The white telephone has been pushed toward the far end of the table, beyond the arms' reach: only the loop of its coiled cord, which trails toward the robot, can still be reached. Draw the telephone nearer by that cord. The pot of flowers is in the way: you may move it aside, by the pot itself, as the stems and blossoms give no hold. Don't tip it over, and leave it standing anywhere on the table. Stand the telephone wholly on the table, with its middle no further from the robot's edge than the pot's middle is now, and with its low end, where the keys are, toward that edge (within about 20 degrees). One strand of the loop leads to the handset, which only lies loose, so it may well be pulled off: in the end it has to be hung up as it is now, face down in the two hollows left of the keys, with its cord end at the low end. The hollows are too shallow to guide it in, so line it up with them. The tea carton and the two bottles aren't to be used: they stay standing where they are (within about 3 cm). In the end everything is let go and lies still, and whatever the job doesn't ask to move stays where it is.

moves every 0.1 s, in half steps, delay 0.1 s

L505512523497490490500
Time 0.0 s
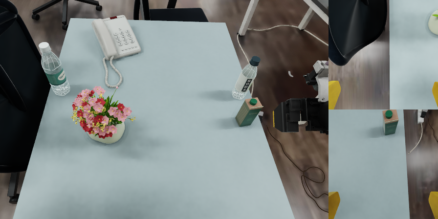C553 R586605326499588548600500502094 L406605315495587548600501507094

L511524546493480477500
L517532566490472467500
L520528575494466463500
L524518575498462462500
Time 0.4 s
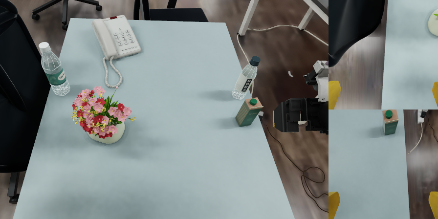C553 R586605326499588548600500502094 L407613323501592539598491517094

L528514574498460462500
L530518574494460461500
L532522574492460463500
L532526572492458463500
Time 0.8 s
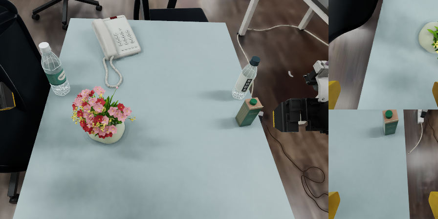C553 R586605326499588548600500502094 L410619333510594534590477536094

L534528570492458465500
L534532568490458465500
L537534567488458466500
L537538565486458466500
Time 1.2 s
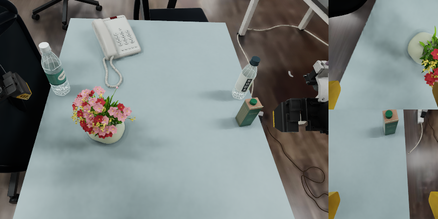C553 R586605326499588548600500502094 L414628342518594527577469556094

L539540565486458468500
L539542563483456470500
L540544559481456470500
L542548557481456472500
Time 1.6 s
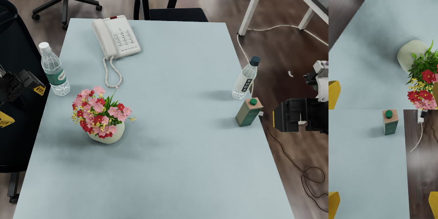C553 R586605326499588548600500502094 L419638350526594520560468573094

L542550555481456472500
L544554551479458473500
L545554549477458473500
L541552545476460477489
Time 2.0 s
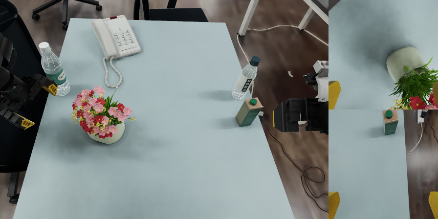C553 R586605326499588548600500502094 L425649357533593513541473587094

L538546539480462480489
L534536534484468482495
L525516527491476487500
L523512525493480489493
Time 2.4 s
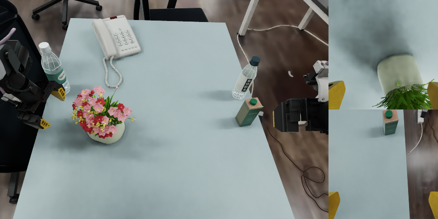C553 R586605326499588548600500502094 L429658360538592508525482595084

L521510525495482489493
L521512525495484491500
L520514522495486491500
L518512520495488491500
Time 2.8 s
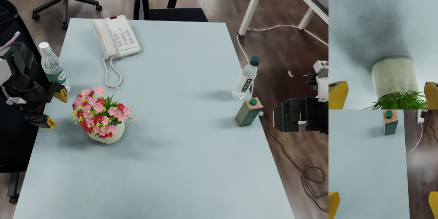C553 R586605326499588548600500502094 L430661362540592506518485597077

L518510520497490492500
L518510520497490492500
L518510520497490492500
L516504520499492494500
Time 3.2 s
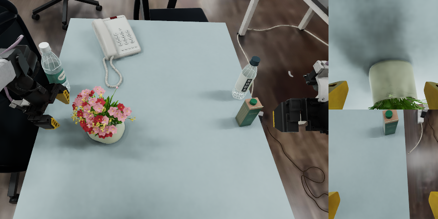C553 R586605326499588548600500502094 L432663362541591505514489598077

L514500518501494494500
L512496516503496494500
L510496515502496496500
L510496515
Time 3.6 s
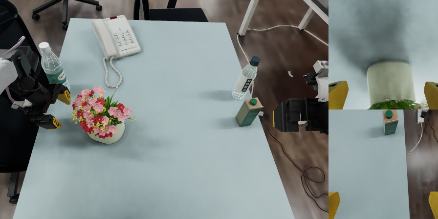C553 R586605326499588548600500502094 L432664363542591505512489599077

L511496513
L509496511
L505500507
hold
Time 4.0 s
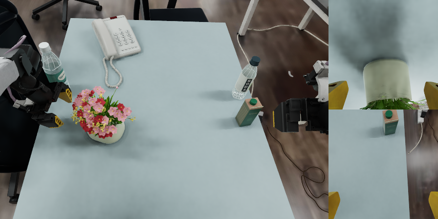C553 R586605326499588548600500502094 L433663365543590506511488599077

hold
hold
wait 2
L517522506502504500500
L535546512502508498500
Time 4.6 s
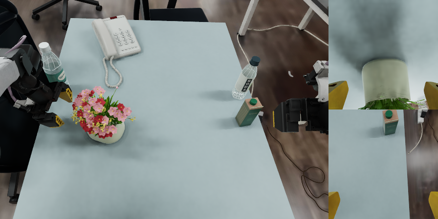C553 R586605326499588548600500502094 L434663366543590508511486598077

L536550504498508500500
L543564493492510499500
L547570491492510499500
L556558484492506499500
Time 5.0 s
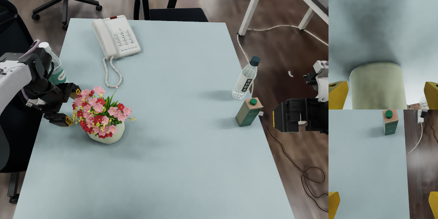C553 R586605326499588548600500502094 L441670370544589510516482597077

L563546473490504499500
L570526468490500501500
L572514468490498501500
L576504466492496501500
